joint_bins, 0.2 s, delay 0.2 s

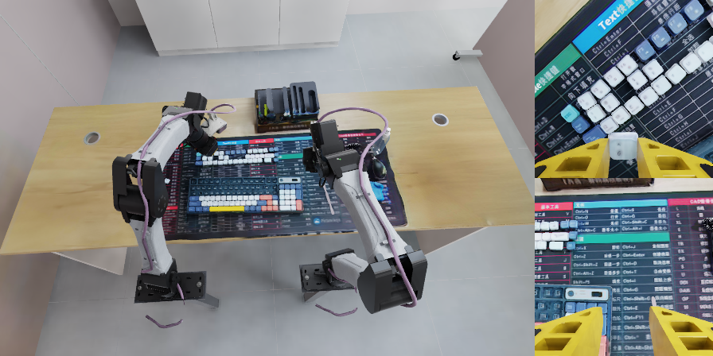R joints 11 68 61 -47 7 9, 309 -209 205, 59 -1 -81, -1 -100 1, 30. L joints -14 117 96 -55 4 26, 432 134 98, 22 -12 -97, -63 -77 -5, 16. Camera -123 -48 936, 45 -1 -89, -6 -100 -1

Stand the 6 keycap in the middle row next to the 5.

128 128 128 128 128 128 81 120 137 142 124 125 93 31
